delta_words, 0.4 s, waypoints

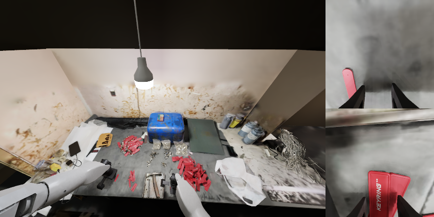R 91 915 217, 0 100 4, 14 -4 99, 34. L -423 926 296, 1 100 0, -97 1 24, 30. Base. Camera 940, 0 58 81, 100 0 0

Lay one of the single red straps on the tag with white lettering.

R right 11 up 1 near 3 tipaway 6 ccw 1 tipright 1 open 1 L left 1 up 2 near 3 tipleft 1 open 1
